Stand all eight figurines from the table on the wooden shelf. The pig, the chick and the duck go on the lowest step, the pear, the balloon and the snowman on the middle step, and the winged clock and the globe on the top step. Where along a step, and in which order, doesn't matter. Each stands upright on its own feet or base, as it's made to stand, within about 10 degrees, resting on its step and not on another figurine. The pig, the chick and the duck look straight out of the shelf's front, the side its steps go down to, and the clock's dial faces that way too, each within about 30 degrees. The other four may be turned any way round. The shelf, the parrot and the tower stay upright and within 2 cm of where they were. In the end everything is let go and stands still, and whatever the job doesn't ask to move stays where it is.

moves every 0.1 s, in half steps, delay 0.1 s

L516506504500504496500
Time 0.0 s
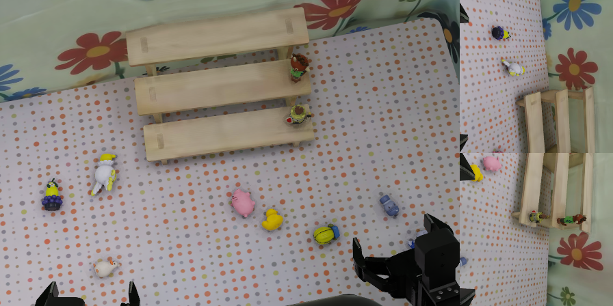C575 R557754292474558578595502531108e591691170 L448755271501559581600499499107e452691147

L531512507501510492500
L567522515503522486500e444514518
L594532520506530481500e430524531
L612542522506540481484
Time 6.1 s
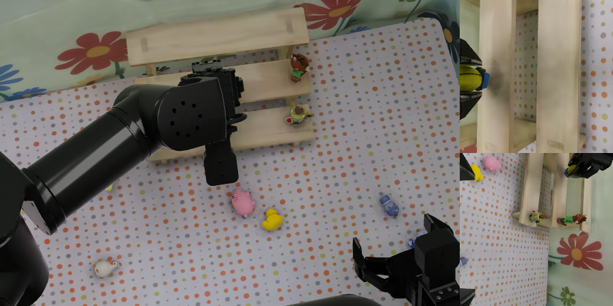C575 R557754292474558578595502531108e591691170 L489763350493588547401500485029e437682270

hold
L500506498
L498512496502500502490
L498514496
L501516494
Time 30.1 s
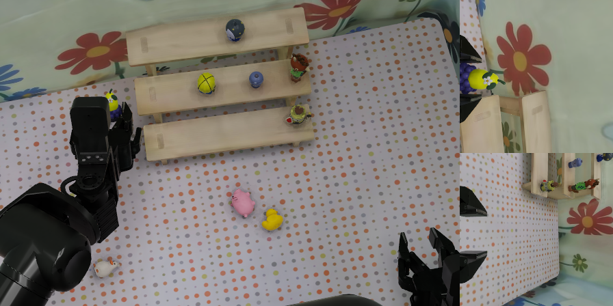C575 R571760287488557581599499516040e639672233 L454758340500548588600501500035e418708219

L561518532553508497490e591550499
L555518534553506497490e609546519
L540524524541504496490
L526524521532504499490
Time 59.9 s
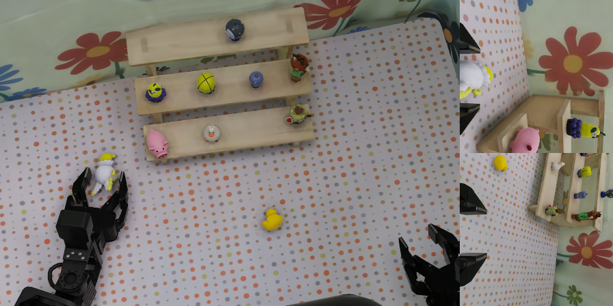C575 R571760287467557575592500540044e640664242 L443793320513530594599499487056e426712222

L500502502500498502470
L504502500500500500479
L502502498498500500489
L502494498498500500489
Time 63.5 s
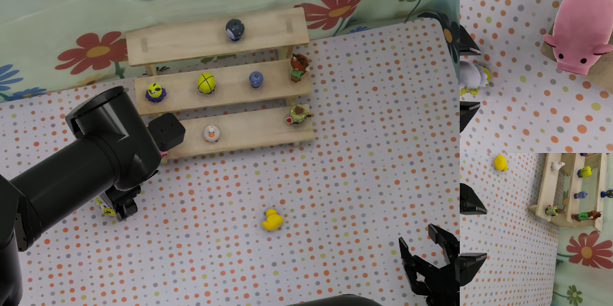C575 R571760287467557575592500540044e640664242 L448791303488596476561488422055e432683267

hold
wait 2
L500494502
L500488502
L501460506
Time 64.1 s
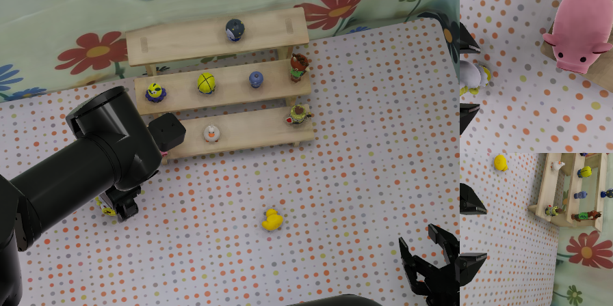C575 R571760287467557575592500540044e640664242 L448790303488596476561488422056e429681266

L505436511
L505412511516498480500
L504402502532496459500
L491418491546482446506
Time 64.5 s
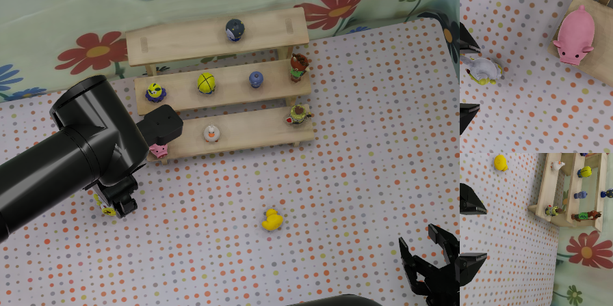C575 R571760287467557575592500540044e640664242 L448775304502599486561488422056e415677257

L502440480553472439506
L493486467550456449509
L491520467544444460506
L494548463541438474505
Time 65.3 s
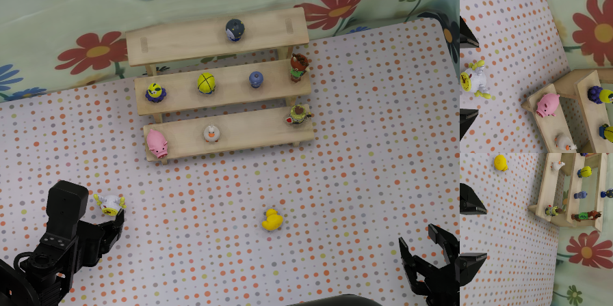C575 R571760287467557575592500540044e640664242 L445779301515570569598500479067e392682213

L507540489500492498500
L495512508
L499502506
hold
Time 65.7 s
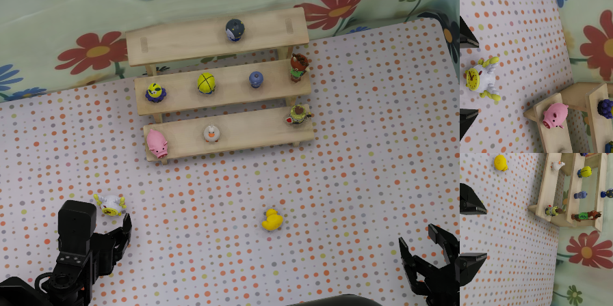C575 R571760287467557575592500540044e640664242 L446784299513570570598499483067e396688213

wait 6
L501510510
L504520521500502502500
L503526524
L503526526502502500500
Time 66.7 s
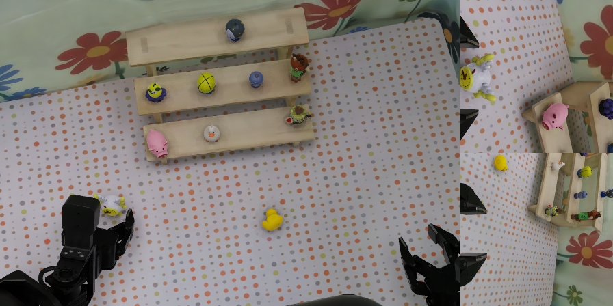C575 R571760287467557575592500540044e640664242 L447787303513570570598500482067e398690214

L502518518
L499510512
L499504506500500500470
L500502502500500500470
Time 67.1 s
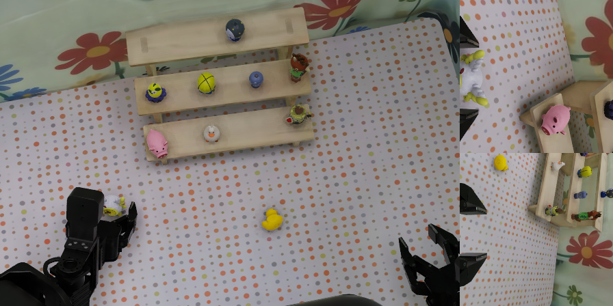C575 R571760287467557575592500540044e640664242 L447790305514570570598500481060e400693216

L500500500500500500479
L500500500500500500487
L500494500500500500487
L500488500500500500487
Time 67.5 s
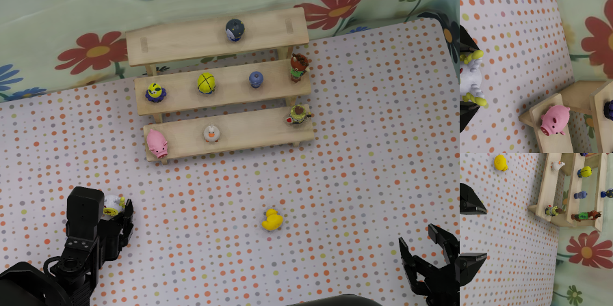C575 R571760287467557575592500540044e640664242 L448790305514570570598500481052e399692216

L499458508
L502432516
L511404547502496500490
L521394571502494500490
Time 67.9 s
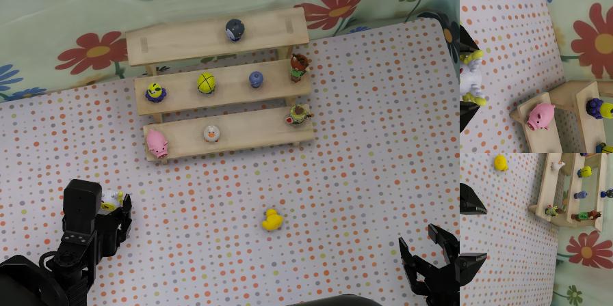C575 R571760287467557575592500540044e640664242 L448779308512571569598500483052e397689218

L529386589504494498490
L529390593504494498490e510500541
L532400600504494500490e523512551
L529406604502492498490
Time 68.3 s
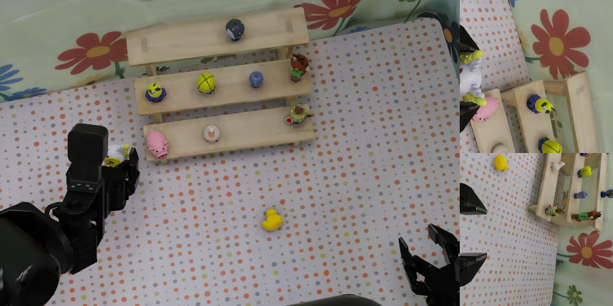C575 R571760287467557575592500540044e640664242 L454759326509571570599500487052e399687227

L532422614502490498490
L529434624504490500490
L535454624502490500490
L533464626502488500490
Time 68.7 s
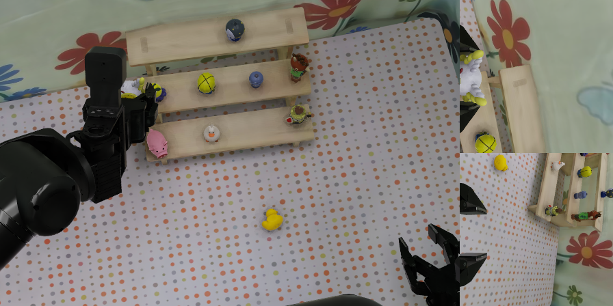C575 R571760287467557575592500540044e640664242 L461746349504571571600500494052e409689243

L529480604502488500490e579508575
L520490580500490500490e568504557
L508506541
L498510516
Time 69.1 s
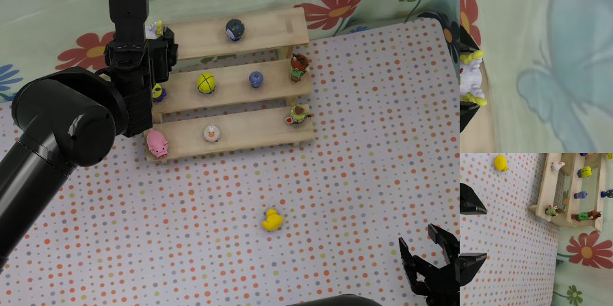C575 R571760287467557575592500540044e640664242 L466744366500570571600499500052e421690255

L494510501
L500506498
L502504498
L502504498
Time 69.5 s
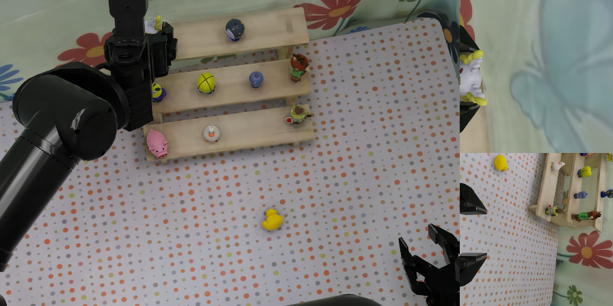C575 R571760287467557575592500540044e640664242 L466745366500570571600499500052e422690256

hold
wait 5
L500504500
L500510500
L500512498
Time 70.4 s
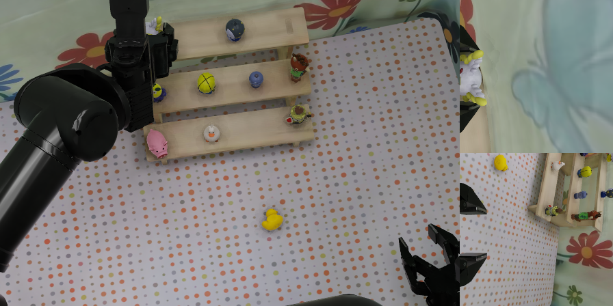C575 R571760287467557575592500540044e640664242 L466746366500570571600499500052e422690256

L500510498
L500506500502500500517
L500502500502500500517
L500502498500500500514
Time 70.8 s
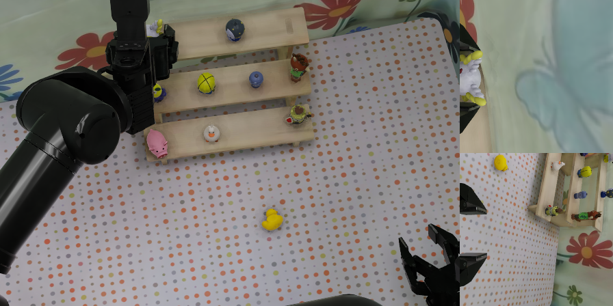C575 R571760287467557575592500540044e640664242 L466747366500570572600499501063e423691256

L500500500500500500505
hold
hold
hold
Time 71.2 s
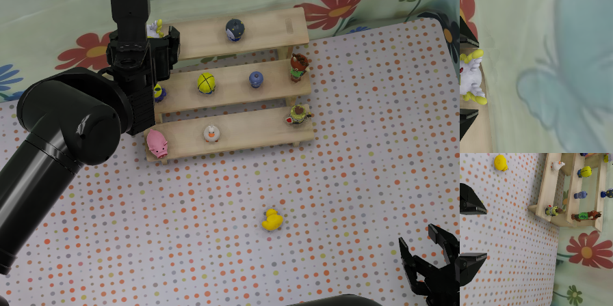C575 R571760287467557575592500540044e640664242 L466747366500570572600499500068e422691255

L500496496
L499492492
R488506503498500500500 L495478469
R474512503494500497500 L491466451
R441520510488500495500 L481486416
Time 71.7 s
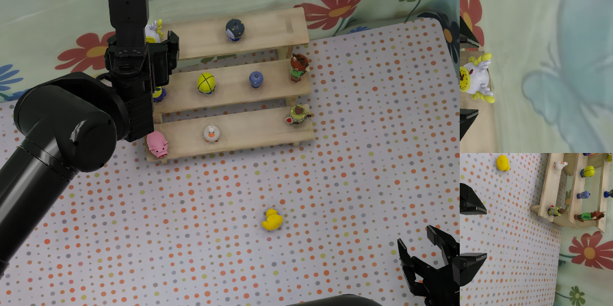C575 R569762286468560573592499540044e639667244 L465743360500570572600500501068e417691250

R418526516484500494500 L472510386
R393530521483498494507 L465530370
R385536522479498490507 L469528372
R377536523479496492509 L467528372e447498390
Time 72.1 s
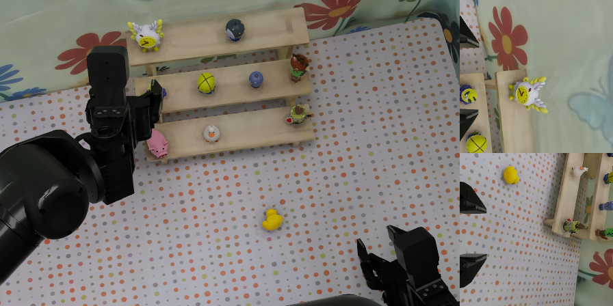C575 R551771288474574563592498540050e632677251 L458746337500569572600499501068e405691233

R377534525479496492506e424578552 L465528370e451488388
R383538526477498490505e412576549 L465528370
R383540524477500490500 L465528370
R407542525483500492500 L467530370
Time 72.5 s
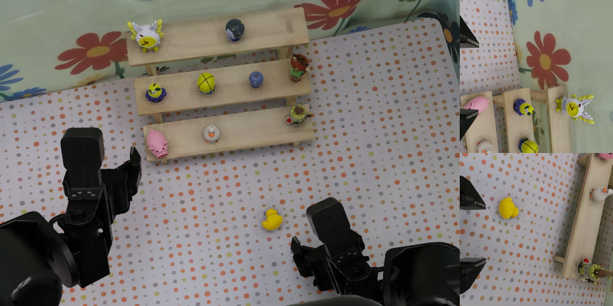C575 R528781290480586547591498542056e617690261 L450751311500569573600500501068e394685213

R431542529486500495500 L468532366496504502500
R468534521494500495500 L468534364
R486518517 L468532366
R497508508 L469532370
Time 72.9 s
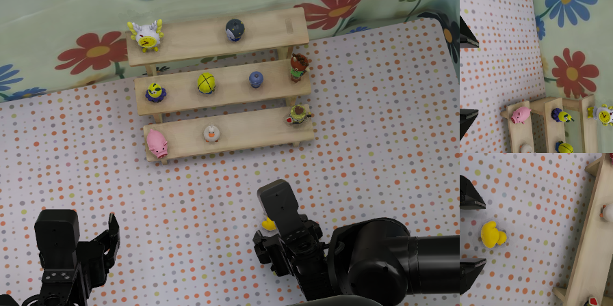C575 R519787294482589542591498542056e605697267 L443756286500568573600500500068e387672200

L470532378
L479524411
L486520438
L493508473
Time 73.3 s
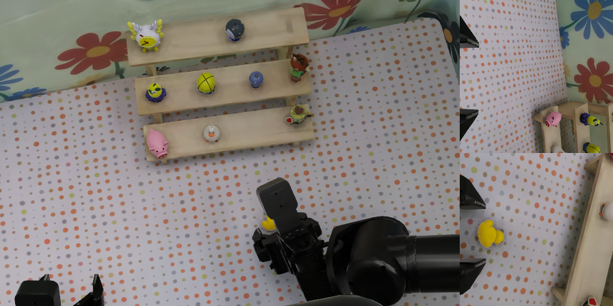C575 R519788294482589542591498542056e605697267 L439760268501569572600500499068e385664195

L495506487
hold
hold
hold
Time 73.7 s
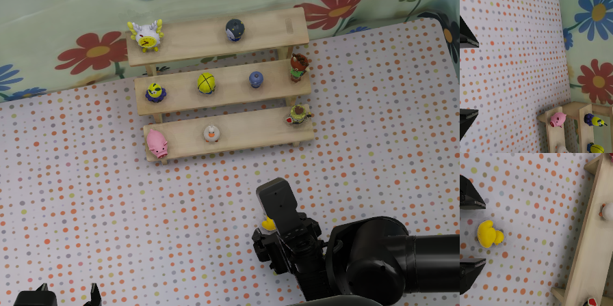C575 R519788294482589542591498542056e604697267 L438760267500570571600500499068e385663195

R497514506
R497528514
R496536516
R494538516
R497526510
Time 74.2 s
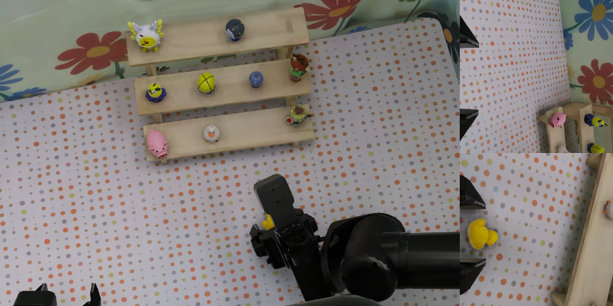C575 R517794298482589542591498542056e601699267 L438760267500570571600500499068e385663195

R499514506
R500508502498498500470
R500504500498498500470
R500500502500500500479
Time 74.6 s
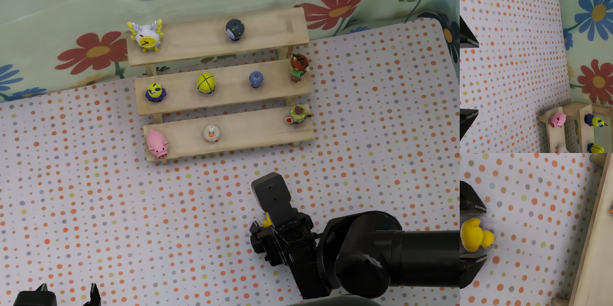C575 R517796298482589541590499543038e600700267 L438760267500570571600500499068e385663195

R500500502500500500489
R500494502500500500489
R500486502500500500489
R494468497502488500490
R487454493502474500490
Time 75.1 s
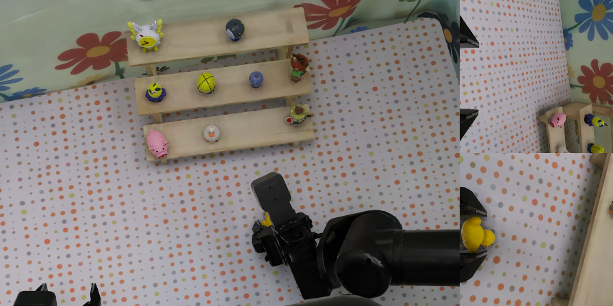C575 R517793297481589541589498546038e600698269 L438760267500570571600500499068e385663195

R472468481500442500490
R460488474502416500490
R468502481504420498490e489476533
R474510483502430498490e481484526
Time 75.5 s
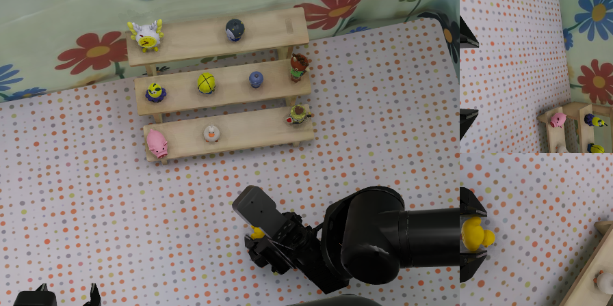C575 R510790292463589526555498584038e601692275 L438760267500570571600500499068e385663195

R485514492500464500490
R497512506502492500490
R502508500
R500504496
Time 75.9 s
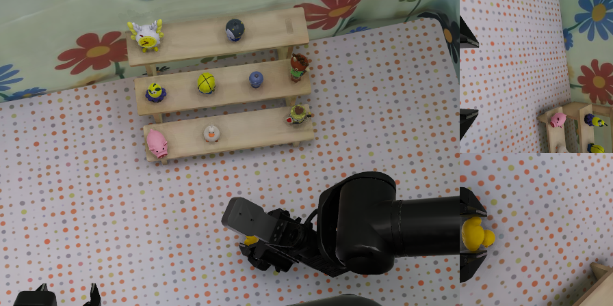C575 R508792291459589520541498591038e599691277 L438760267500570571600500499068e385663195

hold
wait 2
R504508498
R508514497498498498490
R508518497
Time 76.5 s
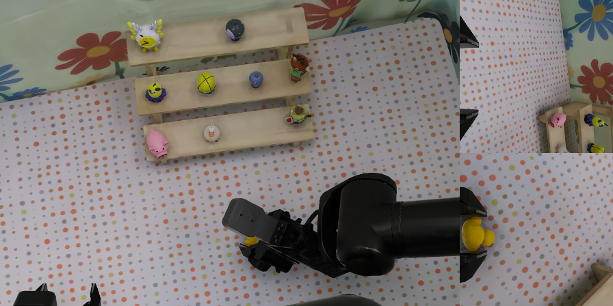C575 R509794291459589520541499591038e599692277 L438760267500570571600500499068e385663195

R502514500
R500508500500500500519
R500504498500500500519
R500502498500500500515
